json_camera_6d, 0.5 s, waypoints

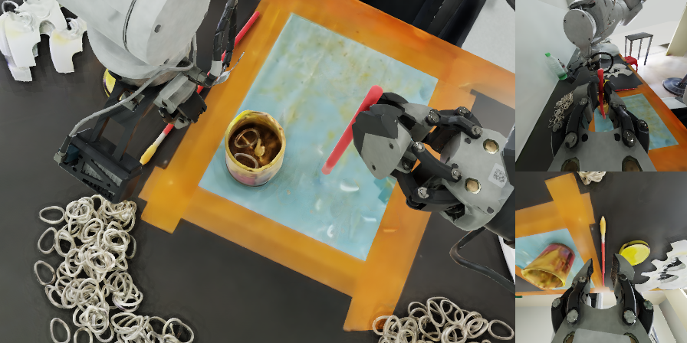R -100 -67 624, -4 27 96, -83 -55 11, 33. L 91 -44 448, -85 -52 10, 52 -76 39, 8. Camera 643, 4 -26 -96
{"right": {"position": [-0.100, -0.067, 0.624], "rotation": [-0.558, 0.792, -0.247, -0.828, -0.548, 0.114], "gripper": 0.033}, "left": {"position": [0.091, -0.044, 0.448], "rotation": [0.131, -0.379, -0.916, 0.517, -0.763, 0.389], "gripper": 0.008}}

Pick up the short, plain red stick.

{"right": {"position": [-0.101, -0.058, 0.665], "rotation": [-0.555, 0.795, -0.244, -0.830, -0.546, 0.113], "gripper": 0.032}, "left": {"position": [0.092, -0.043, 0.448], "rotation": [0.129, -0.382, -0.915, 0.516, -0.762, 0.391], "gripper": 0.000}}
